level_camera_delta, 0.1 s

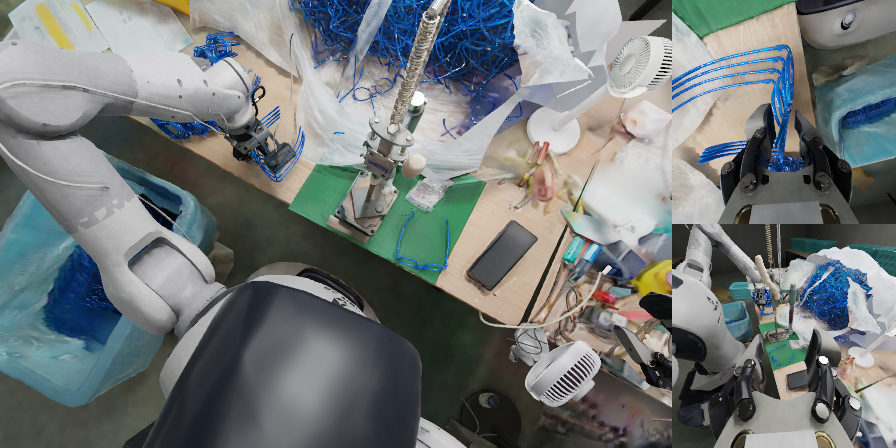R 390 482 -22, -64 8 76, 77 0 64, 59. L -191 853 336, 11 98 -19, -69 -7 -72, 25. Camera 921, 0 98 20, 100 0 0

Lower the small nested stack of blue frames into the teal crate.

R500500500500500500501 L474476489501483502475
